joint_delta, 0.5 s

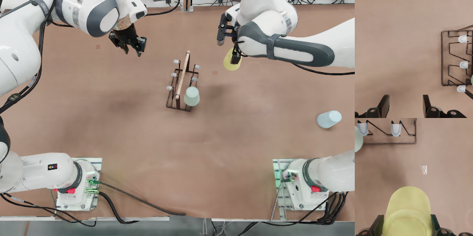R joints 13 6 22 -113 -5 120 -39, 483 -197 255, 2 -2 -100, 97 -22 2, 62. L joints 9 -1 -40 -113 -2 112 -18, 465 225 320, 0 0 -100, -23 -97 0, 46. Camera -42 32 1050, 30 2 -95, -1 -100 -3

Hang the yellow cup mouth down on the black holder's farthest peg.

R559612516653463443578461 L500500500500500500500499
